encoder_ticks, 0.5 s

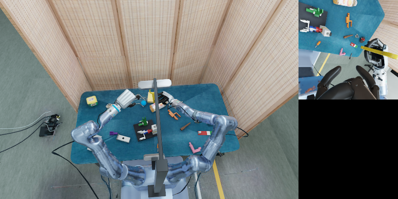R joints 90 -30 10 -112 12 14 23, 448 -25 415, 4 100 8, 96 -2 -30, 9, tips -27 101 104, -49 109 129, -52 87 95, -55 85 65, -70 83 53. L joints -109 -31 51 -118 73 87 -17, 408 95 474, 5 -63 -78, 50 -66 56, 29, tips 21 100 116, 44 119 138, 38 76 82, 48 74 63, 62 70 51. Camera -181 36 1406, 54 -2 -84, -6 -100 -1
3076,1702,2163,769,2186,2202,2310,9,-27,101,104,-49,109,129,-52,87,95,-55,85,65,-70,83,53,811,1701,2633,706,2876,3034,1850,29,21,100,116,44,119,138,38,76,82,48,74,63,62,70,51

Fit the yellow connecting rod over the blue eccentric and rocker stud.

3074,1699,2166,770,2183,2200,2311,0,-27,101,104,-49,109,129,-52,87,95,-55,85,65,-70,83,53,765,1692,2601,671,2749,2915,1678,29,21,100,115,44,119,138,38,76,82,48,74,63,62,70,51
